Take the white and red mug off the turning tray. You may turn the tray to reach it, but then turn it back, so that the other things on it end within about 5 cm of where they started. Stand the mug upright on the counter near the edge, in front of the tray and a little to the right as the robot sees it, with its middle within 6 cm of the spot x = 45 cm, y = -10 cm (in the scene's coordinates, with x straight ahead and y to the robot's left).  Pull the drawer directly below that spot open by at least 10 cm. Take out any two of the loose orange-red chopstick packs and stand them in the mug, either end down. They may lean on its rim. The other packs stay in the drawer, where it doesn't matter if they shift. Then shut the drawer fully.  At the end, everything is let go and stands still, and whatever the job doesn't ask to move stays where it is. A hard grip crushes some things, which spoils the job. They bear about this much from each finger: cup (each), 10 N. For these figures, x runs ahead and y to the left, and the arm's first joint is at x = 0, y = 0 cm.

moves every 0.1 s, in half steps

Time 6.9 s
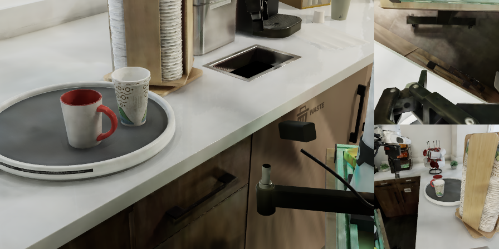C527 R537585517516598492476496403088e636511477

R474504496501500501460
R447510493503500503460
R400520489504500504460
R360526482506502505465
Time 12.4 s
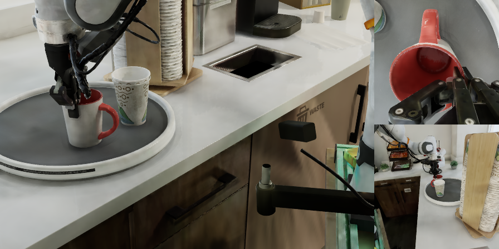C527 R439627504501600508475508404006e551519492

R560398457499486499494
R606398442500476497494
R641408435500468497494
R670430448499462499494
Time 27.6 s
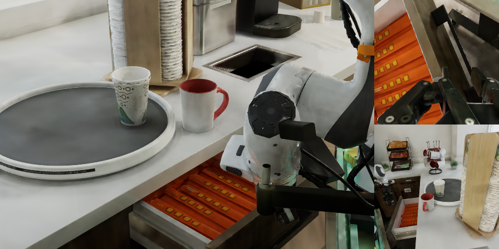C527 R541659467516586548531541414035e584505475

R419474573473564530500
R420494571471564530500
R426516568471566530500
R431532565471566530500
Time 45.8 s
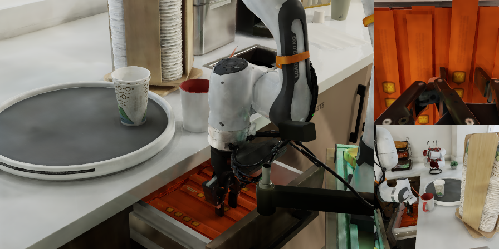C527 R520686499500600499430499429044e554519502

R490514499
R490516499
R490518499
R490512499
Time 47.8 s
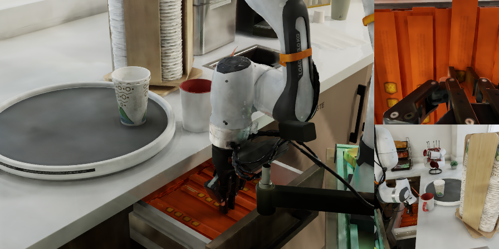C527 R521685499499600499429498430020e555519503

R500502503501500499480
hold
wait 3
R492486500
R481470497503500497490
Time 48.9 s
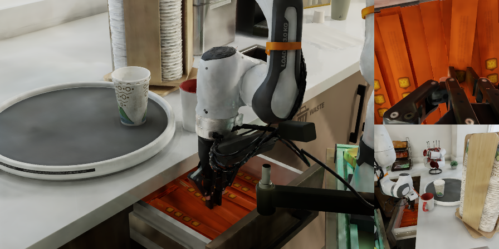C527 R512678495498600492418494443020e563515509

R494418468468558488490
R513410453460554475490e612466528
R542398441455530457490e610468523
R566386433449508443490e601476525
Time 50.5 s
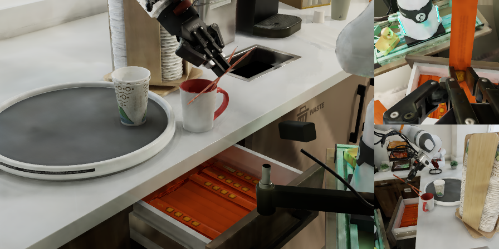C527 R518601509565568466445510417020e582514523

R472400625466466475490
R481420633463466467490e386606586
R487454620461470463490e383614578
R491482607462474461490
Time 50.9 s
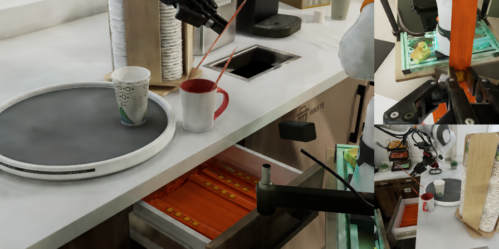C527 R519587530580551470461508408020e571525533

R487508572468480469490
R484522545475486477490
R481520515481490488490
R482512500487492496490
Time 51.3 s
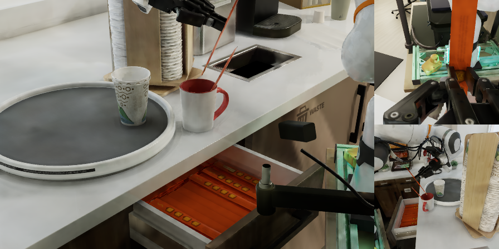C527 R520589539588538470467504406020e562536540

R481504491490494499490
R484500488493494502490
R487500488493496502490
R487504488493496502490
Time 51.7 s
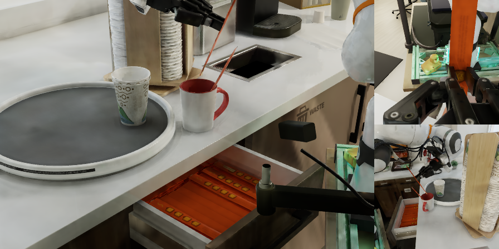C527 R518589539588538471468502405020e561537540

R490504491494496500490
R494504492
R497500495
hold
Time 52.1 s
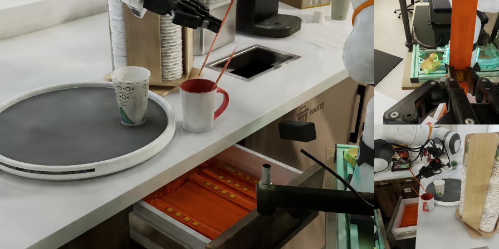C527 R517590538589537472470501405020e559538539

R503496500
R503496500
R503496497
R503496497
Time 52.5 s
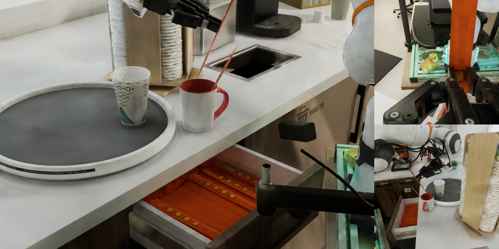C527 R517590538588537471469500405020e559538539

R504498498
R504498498
R504500498
R504500498
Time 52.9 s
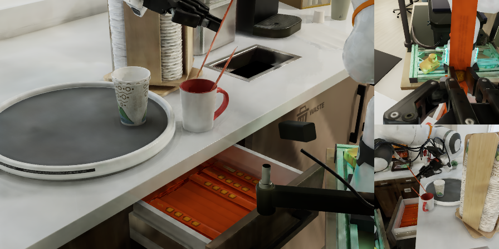C527 R517589538588537471469500405020e559538539

R504502498
R504502498
R504502498
hold
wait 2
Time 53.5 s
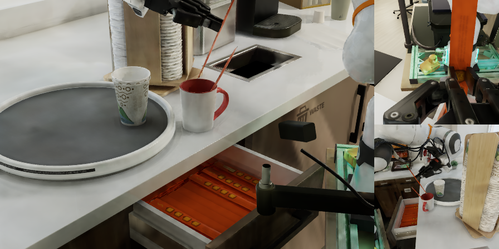C527 R518589538588537471469500405020e560537539

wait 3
R497502500
R494524500
R494546500
R489584503
R483614507
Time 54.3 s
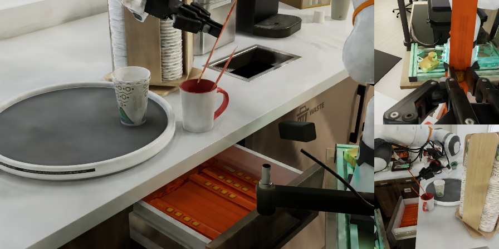C527 R517594538588538471468500405020e560538540

R481626510
R478628510
R478610507e464552511
R476592506e465546503
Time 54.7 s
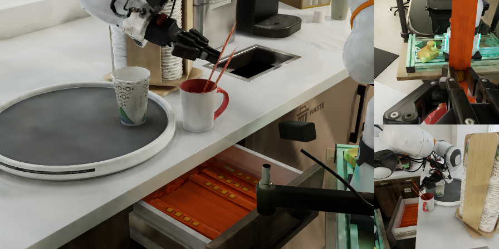C527 R517608539588537469467499405020e558544543

R476570506
R478554507
R479538508500496503515
R482528508500496503515
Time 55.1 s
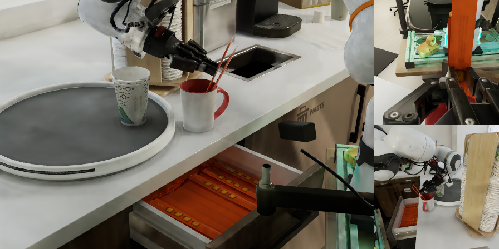C527 R516615538588536469467500406024e556546543

R482524508500496503515
R482522508500496503507
R483522507
R483522507
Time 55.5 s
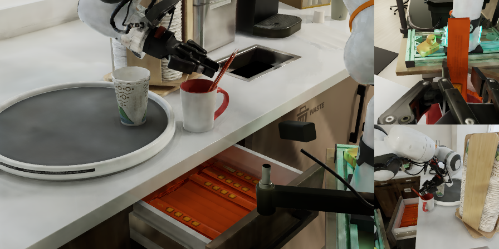C527 R515616539588537470467501405035e555547543

R485518505
R489514503
R492506503
R497502503
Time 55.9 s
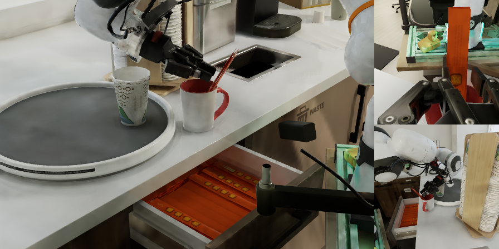C527 R514619539588538471469500405035e554549543

R500496503
R488478489504500504500
R472462478509500511500
R462464429526500528500
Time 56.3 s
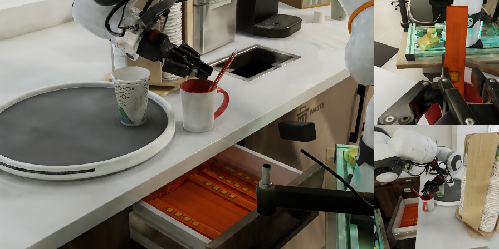C527 R510618538587541471468500405035e554547542

R458470382541502544500
R491498348548504551465
R537526335552506549465e616304381
R590562348550508540469e625308360
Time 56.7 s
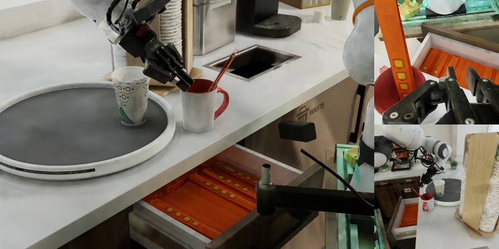C527 R500618516570568479466507406017e561532534

R628590365548510530478
R650608380548512524488
R655614386546514520500
R643606405546514517500
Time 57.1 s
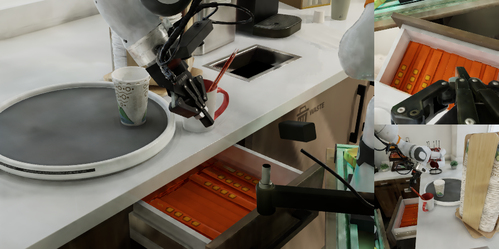C527 R510628496557581487461512409000e574515519

R620586438543512512500e562436362
R611590436546512512500
R603600412544516520500
R599608390544516529500
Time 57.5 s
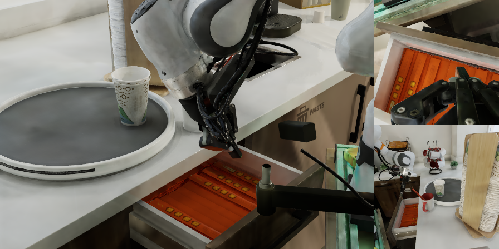C527 R525642480547588504456528415000e582507503

R595620384540516539500
R593630387538516545500
R582636415534518546500
R569640441532518545500
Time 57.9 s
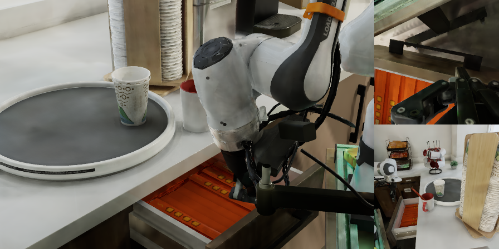C527 R535658460526595514444527422000e582505493

R538624488530516538500
R510608522527514532500
R486576549525510523500
R476550559521508516500
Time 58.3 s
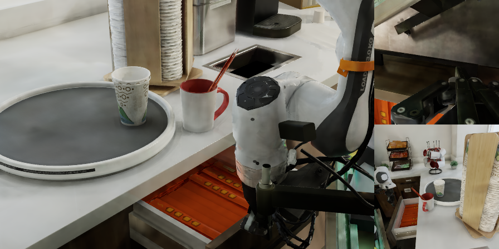C527 R536671458512597522437525426000e580507469

R475530558516506509500
R476518551512506508500e497520441
R461514565512504511500e495522439
R446514578516502515500
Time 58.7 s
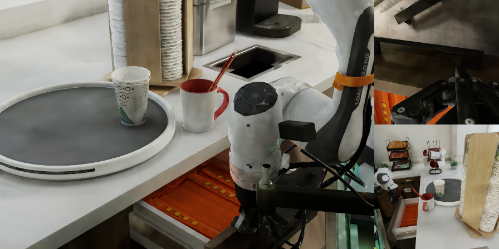C527 R531673463508596526436525427000e579509461

R413514610524498521500
R383514640530496527500
R362514661536494532500
R347514674540492533500
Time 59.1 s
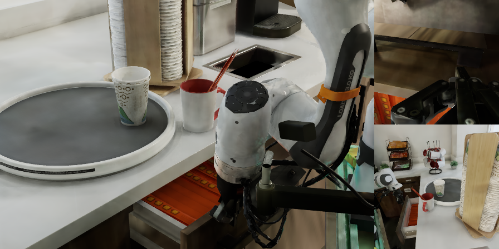C527 R518673475496594533435523428000e577514452

R355512668540492530500
R372512656538492526500
R404514626532494521500
R435516600525496514500
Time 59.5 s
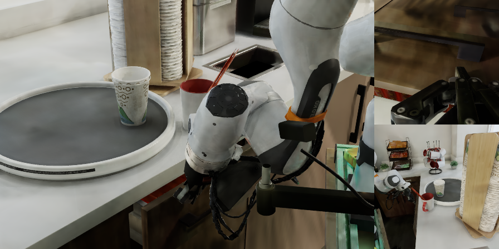C527 R498673492482587545434523428000e569525439

R462520576519496509500
R476522559516498506500
R487522550512500505500
R491524546510502504500
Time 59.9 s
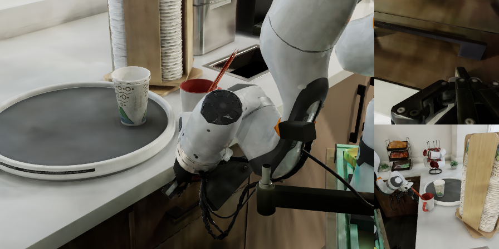C527 R493673498477583550436526428000e566532433

R497522543506504503500
R497518543506506503500
R497516543504506504500
R497516543504506504500
R497516543504506504500
R497516543504506504500
R498516544504506504500
R498516544503508503500
R517508523503508503500
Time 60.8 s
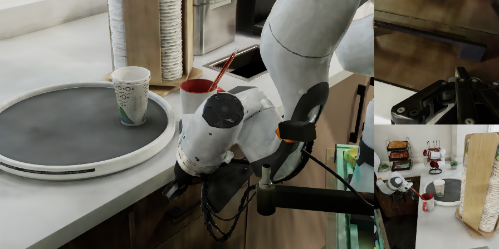C527 R492673498476583550437526427000e567533432

R537500504503508503500
R551474481503508503540
R567450464503508503540
R573450466503510500540
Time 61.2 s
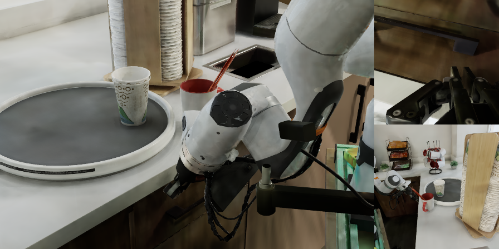C527 R493667493472581552438526426017e574531430

R572460473500512497540
R565484493497514495539
R553500513497516495530
R547510523497516495521
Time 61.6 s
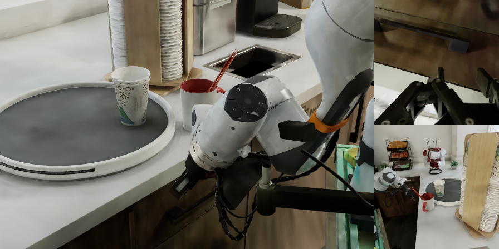C527 R497662488471580552438526426052e585527430

R541514526497516495512
R540514525497514495500
R539514522497514495500
R532512518498510496500
